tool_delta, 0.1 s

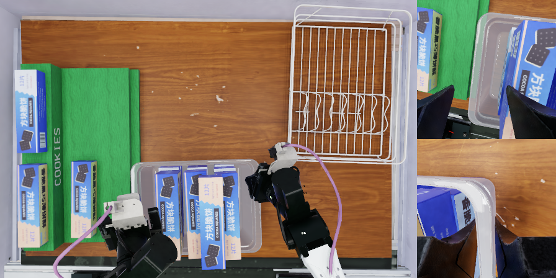R 118 870 -120, -37 81 45, 91 41 2, 17. L -165 737 -190, -19 79 58, 98 12 14, 67. Camera 971, 0 100 -2, 100 0 0

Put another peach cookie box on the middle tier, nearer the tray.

R500500500500500500483 L509524475506506495501
